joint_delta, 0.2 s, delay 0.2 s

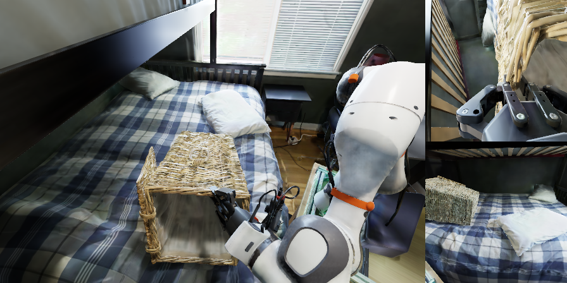R joints 22 17 58 -117 -84 80 51, 389 439 439, 89 -38 -26, -16 29 -94, 19. Camera 236 659 906, 42 -60 -68, -82 -58 0

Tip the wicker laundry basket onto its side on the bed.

R636631448561424374557481
